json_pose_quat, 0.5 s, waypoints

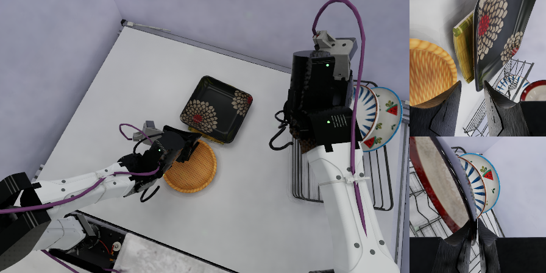R 501 -220 288, 74 -56 -38, -27 -75 60, 6. L 371 105 70, 79 -9 -61, 60 -10 79, 30. Camera 155 -5 774, 31 11 -94, 33 -94 0
{"right": {"position": [0.501, -0.220, 0.288], "rotation": [0.351, 0.829, 0.022, 0.435], "gripper": 0.006}, "left": {"position": [0.371, 0.105, 0.070], "rotation": [0.327, 0.678, 0.587, 0.299], "gripper": 0.030}}

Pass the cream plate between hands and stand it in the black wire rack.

{"right": {"position": [0.495, -0.234, 0.307], "rotation": [0.389, 0.805, -0.017, 0.449], "gripper": 0.000}, "left": {"position": [0.371, 0.104, 0.070], "rotation": [0.327, 0.679, 0.586, 0.297]}}
